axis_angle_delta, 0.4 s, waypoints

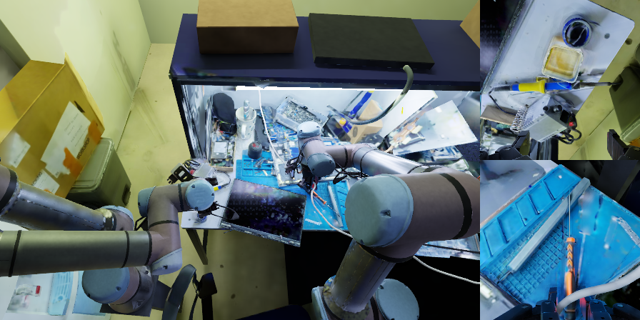R 415 -245 23, -24 -25 -94, -72 69 0, 29. L 351 214 122, 53 23 -82, -40 92 0, 87. Camera -85 32 992, 54 3 -84, 8 -100 2

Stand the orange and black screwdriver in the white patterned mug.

right position: -0.1 0.0 -0.1; rotation: 0.17 0.23 -0.96 0.8
left position: 0.0 0.0 0.0; rotation: 0.19 0.37 0.91 0.1; gripper: 8.7
